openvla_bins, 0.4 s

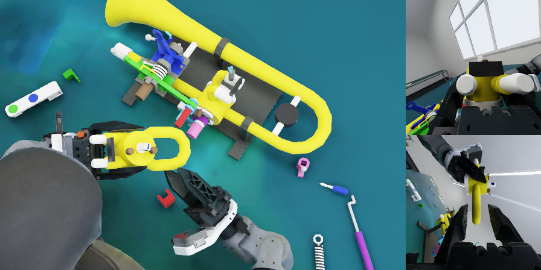R -41 60 804, -66 -68 -32, 54 -12 -83, 35. L -95 20 758, 97 -10 -21, 9 99 -10, 52. Camera 949, 0 -36 -93

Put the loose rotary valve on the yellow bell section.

127 127 127 128 127 128 104 128 128 128 128 128 128 101
